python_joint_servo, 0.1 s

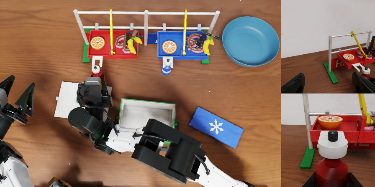R joints 67 140 82 44 65 12, 366 177 93, 99 -1 -12, -1 -100 1, 31. L joints 50 61 23 33 71 3, 281 342 253, 94 -35 -3, -35 -94 1, 54. Camera 28 32 901, 33 1 -94, 1 -100 -1
right.servo_j([1.171, 2.437, 1.426, 0.769, 1.137, 0.201])
right.gripper.move(0.031)
left.servo_j([0.875, 1.066, 0.400, 0.575, 1.246, 0.049])
left.gripper.move(0.054)

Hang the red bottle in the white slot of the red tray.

right.servo_j([1.153, 2.443, 1.452, 0.738, 1.121, 0.221])
right.gripper.move(0.024)
